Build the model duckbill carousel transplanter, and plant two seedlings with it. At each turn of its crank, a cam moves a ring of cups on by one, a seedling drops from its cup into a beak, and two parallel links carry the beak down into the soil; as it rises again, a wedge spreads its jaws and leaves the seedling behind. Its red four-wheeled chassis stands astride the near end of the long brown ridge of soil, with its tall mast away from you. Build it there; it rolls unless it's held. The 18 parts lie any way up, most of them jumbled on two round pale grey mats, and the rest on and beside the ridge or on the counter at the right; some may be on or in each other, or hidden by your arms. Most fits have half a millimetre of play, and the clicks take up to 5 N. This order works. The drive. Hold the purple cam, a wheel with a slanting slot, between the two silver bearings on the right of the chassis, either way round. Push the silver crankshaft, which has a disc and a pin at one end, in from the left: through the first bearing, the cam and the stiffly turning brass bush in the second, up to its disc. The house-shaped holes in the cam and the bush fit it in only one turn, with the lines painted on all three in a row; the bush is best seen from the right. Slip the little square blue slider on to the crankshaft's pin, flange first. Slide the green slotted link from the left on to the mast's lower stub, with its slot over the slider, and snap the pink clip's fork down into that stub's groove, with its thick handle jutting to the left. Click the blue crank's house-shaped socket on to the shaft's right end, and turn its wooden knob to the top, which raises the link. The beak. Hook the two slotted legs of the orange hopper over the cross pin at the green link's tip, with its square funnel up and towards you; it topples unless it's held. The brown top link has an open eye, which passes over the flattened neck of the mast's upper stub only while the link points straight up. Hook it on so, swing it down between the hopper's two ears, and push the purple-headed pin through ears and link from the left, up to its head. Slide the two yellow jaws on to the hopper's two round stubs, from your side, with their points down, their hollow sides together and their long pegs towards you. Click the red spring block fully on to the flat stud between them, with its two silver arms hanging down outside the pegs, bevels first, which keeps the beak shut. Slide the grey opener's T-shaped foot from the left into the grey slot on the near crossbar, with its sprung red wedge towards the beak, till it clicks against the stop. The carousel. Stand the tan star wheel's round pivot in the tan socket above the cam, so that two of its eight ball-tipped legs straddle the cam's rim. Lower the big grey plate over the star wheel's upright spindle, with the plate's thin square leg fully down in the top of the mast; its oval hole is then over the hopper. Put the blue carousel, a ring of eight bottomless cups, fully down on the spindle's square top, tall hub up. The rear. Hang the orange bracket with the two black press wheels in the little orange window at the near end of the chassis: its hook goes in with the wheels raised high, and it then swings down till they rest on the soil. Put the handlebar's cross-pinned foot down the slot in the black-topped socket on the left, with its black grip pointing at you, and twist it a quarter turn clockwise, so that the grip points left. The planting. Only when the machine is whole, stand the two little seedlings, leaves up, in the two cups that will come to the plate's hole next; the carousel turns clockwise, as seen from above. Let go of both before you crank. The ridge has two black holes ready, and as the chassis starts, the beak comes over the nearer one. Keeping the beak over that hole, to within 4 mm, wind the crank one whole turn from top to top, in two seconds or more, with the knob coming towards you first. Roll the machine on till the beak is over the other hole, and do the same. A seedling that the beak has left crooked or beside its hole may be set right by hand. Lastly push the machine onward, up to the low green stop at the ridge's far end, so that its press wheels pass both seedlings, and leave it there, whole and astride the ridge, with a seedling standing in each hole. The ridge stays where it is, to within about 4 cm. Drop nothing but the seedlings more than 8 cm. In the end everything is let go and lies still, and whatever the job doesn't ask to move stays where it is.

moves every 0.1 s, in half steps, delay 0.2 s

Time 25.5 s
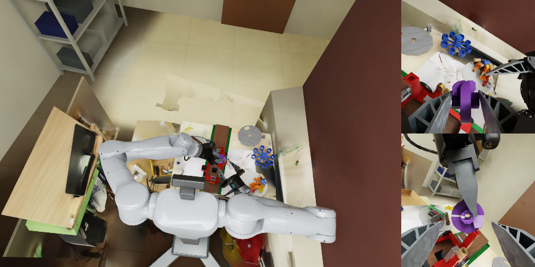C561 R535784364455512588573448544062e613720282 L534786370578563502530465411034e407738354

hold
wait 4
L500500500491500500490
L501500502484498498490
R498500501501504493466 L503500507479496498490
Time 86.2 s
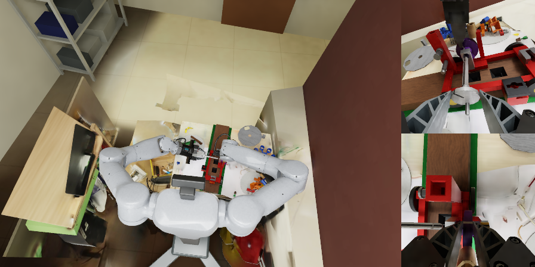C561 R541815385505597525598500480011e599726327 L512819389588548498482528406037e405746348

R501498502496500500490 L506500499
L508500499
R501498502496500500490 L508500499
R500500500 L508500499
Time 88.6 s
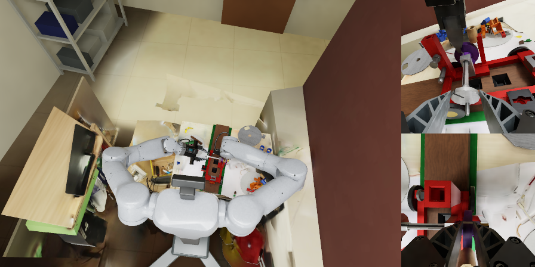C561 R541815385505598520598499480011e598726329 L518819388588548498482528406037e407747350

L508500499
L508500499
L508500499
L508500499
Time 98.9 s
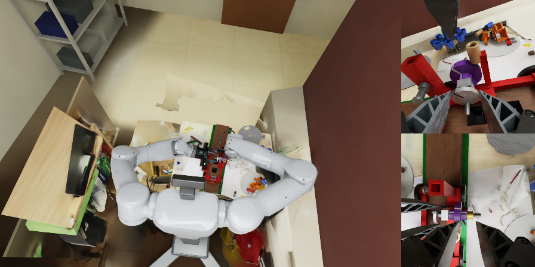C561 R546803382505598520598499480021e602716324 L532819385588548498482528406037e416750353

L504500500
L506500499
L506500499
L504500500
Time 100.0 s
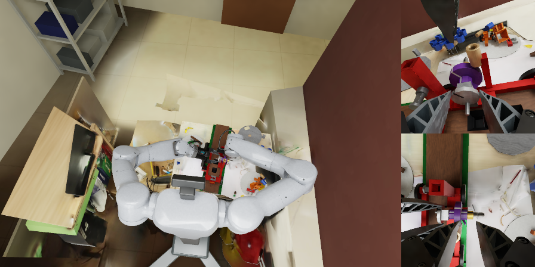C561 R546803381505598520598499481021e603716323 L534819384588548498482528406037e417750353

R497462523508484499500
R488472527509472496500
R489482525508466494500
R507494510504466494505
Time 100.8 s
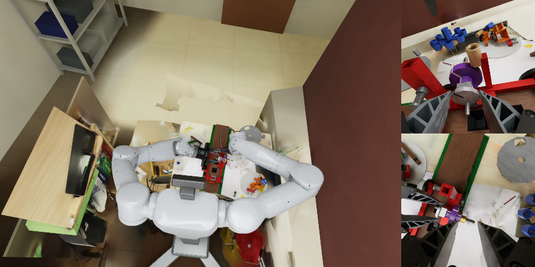C561 R548795384502597526599494513025e606713318 L534819384588548498482528406037e417750353

R527512486496484495500
R528514485495486494500
R519510489496492495500
R519508489497494497500
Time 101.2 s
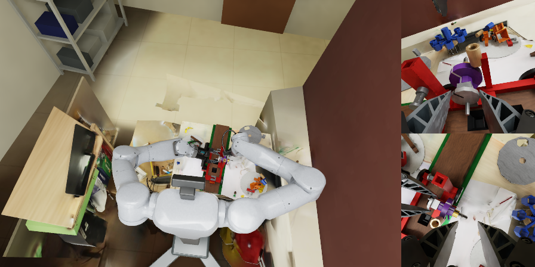C561 R552797382503597524597491524025e607714316 L534819384588548498482528406037e417750353

R524510485496492495500
R529512481493492494500e505488487
R527510481494490496500e505484487
R530504489496490495500
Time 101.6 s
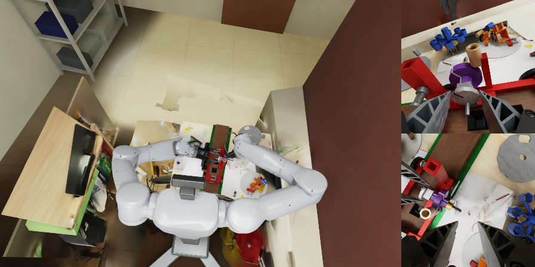C561 R556799379504598521595489531025e608714313 L534819384588548498482528406037e417750353

R529504487496492495500
R528506485495494494500
R529506482493494494500
R528506483494494496500
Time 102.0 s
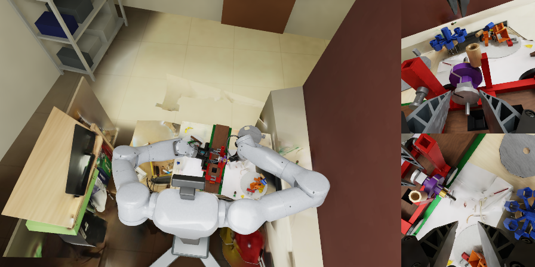C561 R561800376506598518592488538025e609712311 L534819384588548498482528406037e417750353

R530506484496496495500e502478490
R530504484495496494500e498466496
R528498490495494494500
R527498492496492495500
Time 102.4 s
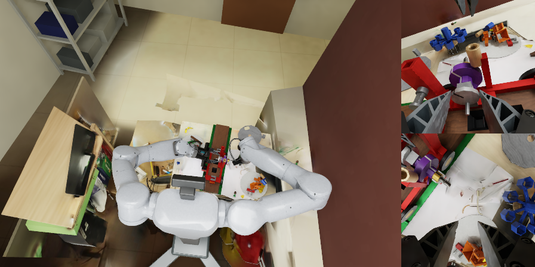C561 R566802372508599513590487542025e609711308 L534819384588548498482528406037e417750353

R524500494498496496500
R523500492498498495500
R525502487496496495500e495472502
R527504486493496494500
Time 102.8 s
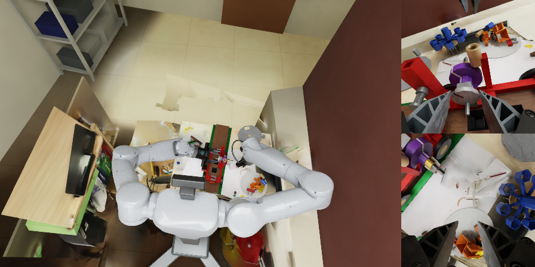C561 R570803370510599510588486546025e609705308 L534819384588548498482528406037e417750353

R528500490495496494500
R529502487496496495500
R528504485494496496500
R527504486493498494500e493476503
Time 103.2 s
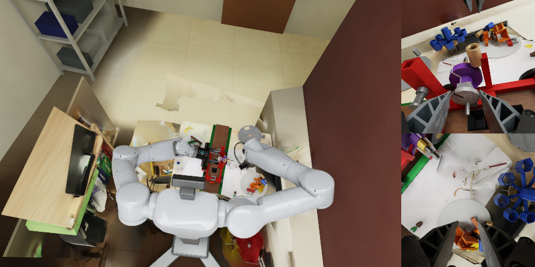C561 R575804366512599506586486550025e608701308 L534819384588548498482528406037e417750353

R524502489496498495500
R522502490496498495500
R524506485496498495500e490474507
R526510484496498495500e488468512
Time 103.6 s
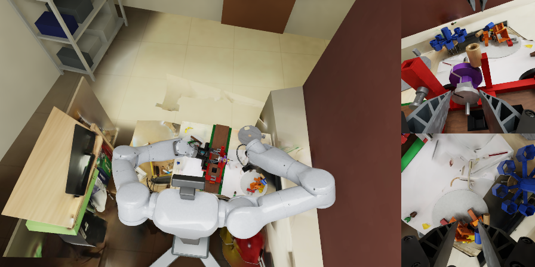C561 R579805363514599502584487552025e607698308 L534819384588548498482528406037e417750353

R529506487495498494500
R527506488495498494500
R526508484494498496500
R523510483494498496500e480468520
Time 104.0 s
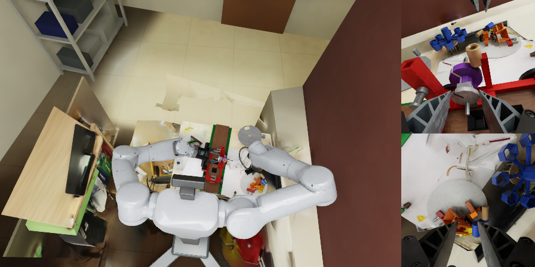C561 R583807360517599499583486554025e605694309 L534819384588548498482528406037e417750353

R521508488e474458529
R525504491495498494500
R522506490496498495500
R517508490497498497500
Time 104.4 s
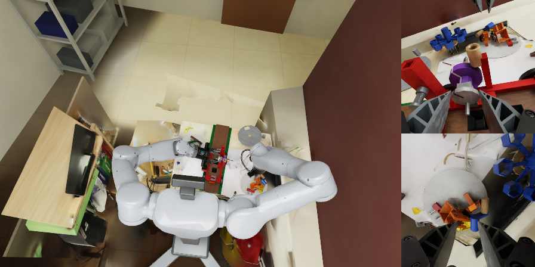C561 R587809356519598495583487555025e603689312 L534819384588548498482528406037e417750353

R515510489497500497500e472472530
R514508492e463464541
R520504491495498494500
R515504493
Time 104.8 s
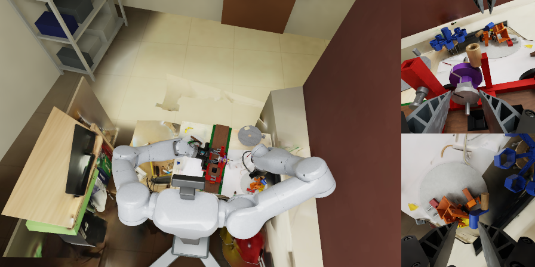C561 R589811354519598494582487555025e600687315 L534819384588548498482528406037e417750353

R511506495
R510506493497500497500e476484524
R508506494e471482528
R513504494
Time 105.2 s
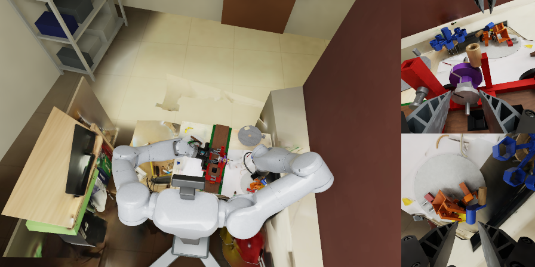C561 R592812353521597492582487556025e597684318 L534819384588548498482528406037e417750353

R508504494
R506504495497498499500
R507504497e485494515
R507504497e483492516
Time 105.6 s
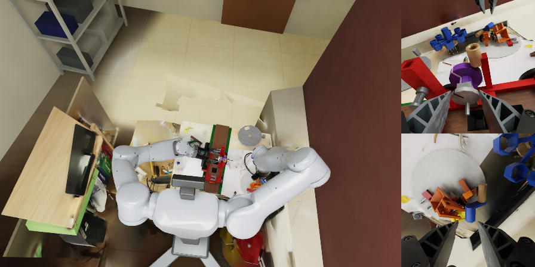C561 R593812352522597491582487556025e594682322 L534819384588548498482528406037e417750353

R509504496
R506504495
R506504495497500499500
R505504496
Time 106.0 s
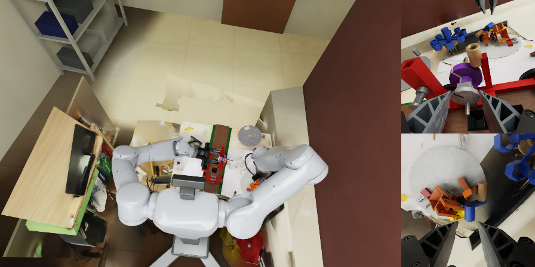C561 R594813352522597490581487557025e592681323 L534819384588548498482528406037e417750353

R507504497
R507504497e492498510
R506504495498500496500e490498511
R506502495
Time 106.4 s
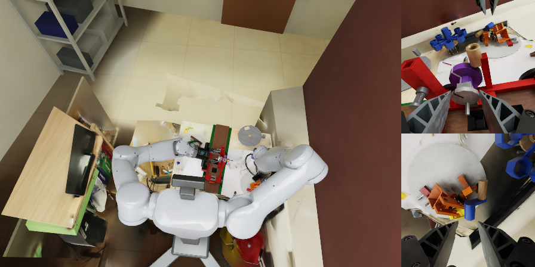C561 R594813351522597489581487557025e592681324 L534819384588548498482528406037e417750353

R504502498
hold
hold
hold
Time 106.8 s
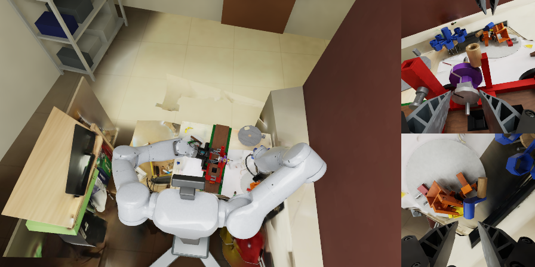C561 R595814350524597489581487557025e591681325 L534819384588548498482528406037e417750353

hold
R504510500
R506518499
R505520498
R504518498
R502516499
R502512499
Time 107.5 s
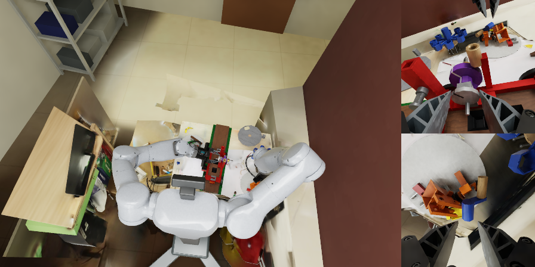C561 R596817350524596488581486557025e591683326 L534819384588548498482528406037e417750353

R502510499
R502512499
R502512499
R502512499
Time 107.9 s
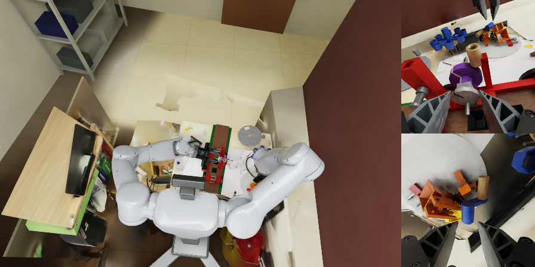C561 R597819350524596488581486557025e592685327 L534819384588548498482528406037e417750353

R502510499
R502510499
R500508500
R500508500
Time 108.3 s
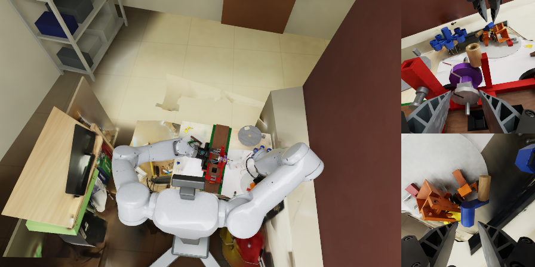C561 R598821350524596488581487557025e592687328 L534819384588548498482528406037e417750353

R500508500
R500506500
R501504502
R501506502
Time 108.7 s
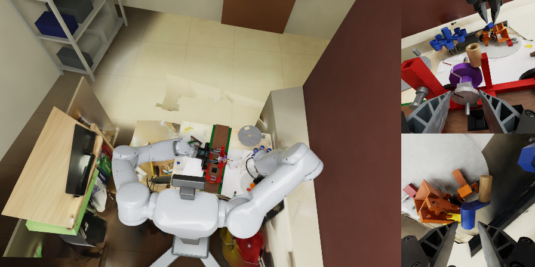C561 R598822349524596488581487557025e592688328 L534819384588548498482528406037e417750353

R500506500
R500508500
R502508499
R502506499
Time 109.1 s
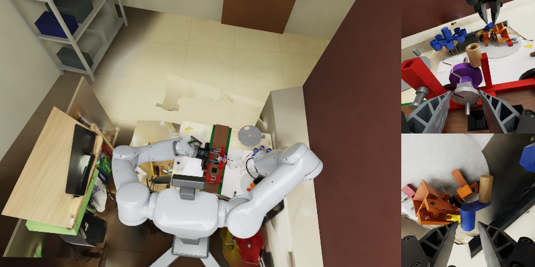C561 R598823349524596488581487557025e592688329 L534819384588548498482528406037e417750353

R502506499
R500506500
R500506500
hold
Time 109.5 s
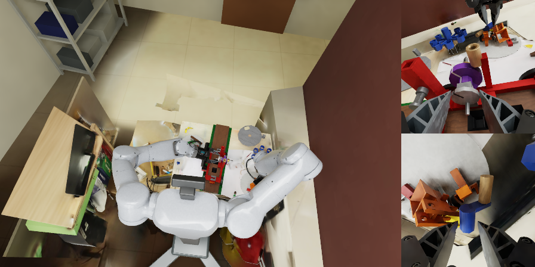C561 R598824349524596488581486557025e593689329 L534819384588548498482528406037e417750353

hold
R498500501501500502475
R498500501501500502475
R500500500501500502482
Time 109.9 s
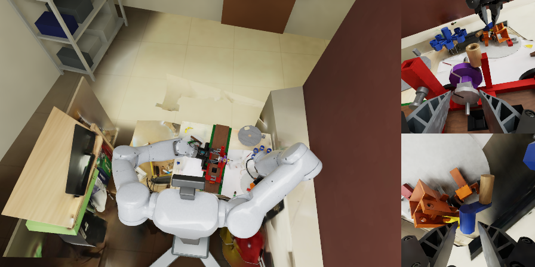C561 R598825349524596488581487557022e593690329 L534819384588548498482528406037e417750353

R500500500500500500482
R500500500500500500482
hold
hold
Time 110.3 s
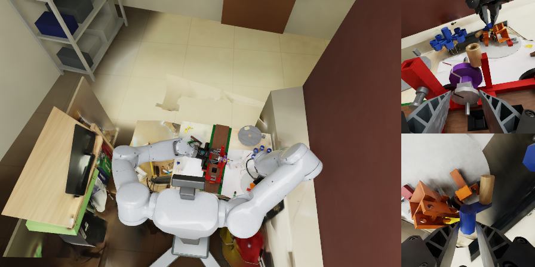C561 R598825350524597489581487557019e593689329 L534819384588548498482528406037e417750353

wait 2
R498472501
R498444501
R471426528
R446422551501500502490
R450446549503500503490
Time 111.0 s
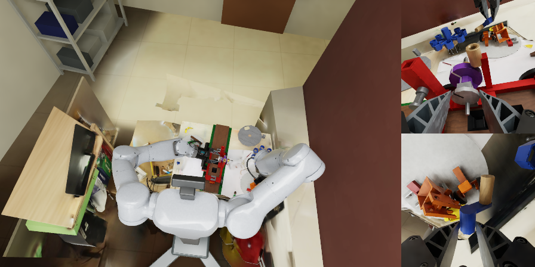C561 R597818349523596488581488557019e592685327 L534819384588548498482528406037e417750353

R471474533503502503490
R479488516502504504490
R480488518502504504490
R479486521502504504490e479486512
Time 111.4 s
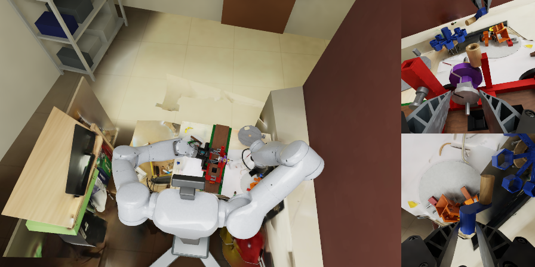C561 R589809357521597488582489556019e588679326 L534819384588548498482528406037e417750353

R477486521503504503490e475484513
R481486522503504501490
R486490517
R484494518503508507490
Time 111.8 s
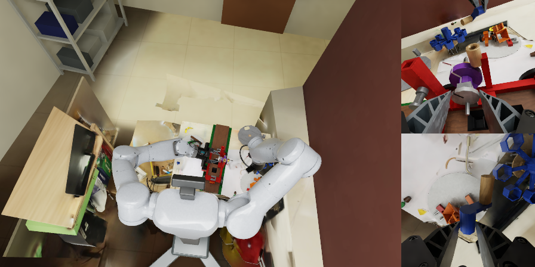C561 R584807360518598489585491552019e586677328 L534819384588548498482528406037e417750353

R477498517506514513490
R476500520507518516490e506500495
R481498517508512512490e501498497
R488498516508516514490
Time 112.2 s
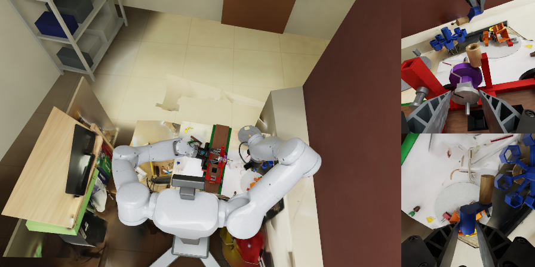C561 R580806363510599490589495546019e586677327 L534819384588548498482528406037e417750353

R480500520510526522490
R482502519511530526490
R483502516513528525490
R484502514513528525490
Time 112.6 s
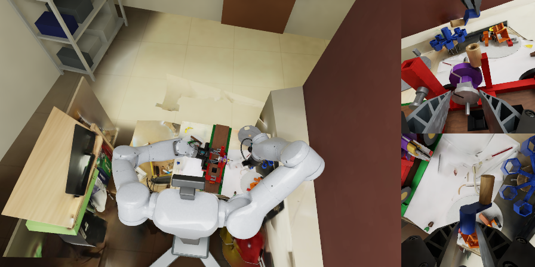C561 R576806367496600496594505533019e589678325 L534819384588548498482528406037e417750353

R485502511514528527490
R486504508514530527490
R486504508512530527490
R487504510514528527490
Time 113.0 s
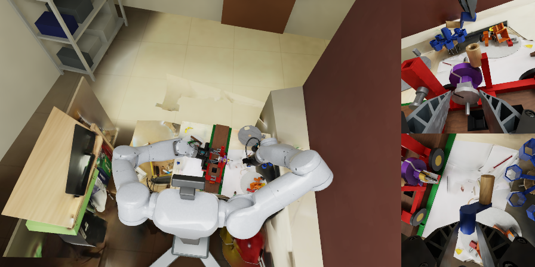C561 R573807370479597508597520515019e597682317 L534819384588548498482528406037e417750353

R489504509513528525490
R487506506514528527490
R488506508516528526490e536548444
R490506507514528527490e534550443
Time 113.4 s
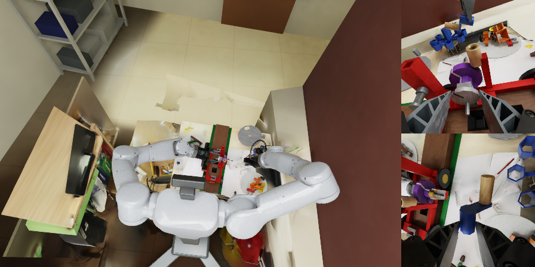C561 R570807372465591523593536499019e603688309 L534819384588548498482528406037e417750353

R489504509514530527490
R491506509516530526490
R487506506516528526490
R489506505514528527490
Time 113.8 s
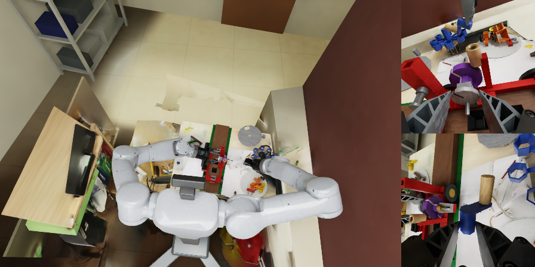C561 R569809374456580541584553486019e609697299 L534819384588548498482528406037e417750353

R490506507513528525490
R492508506515528524490
R491508504516528526490
R493510503513530525490
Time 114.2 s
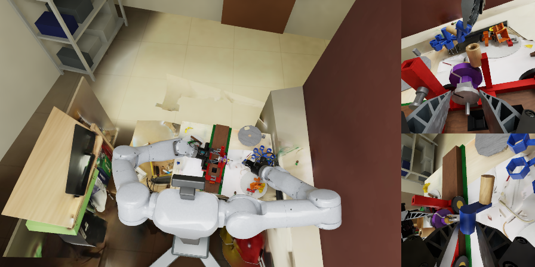C561 R567810375453567558569568477019e612706291 L534819384588548498482528406037e417750353

R493512503513530525490
R492514501513528525490
R494516501513530525490
R495514502513530525490
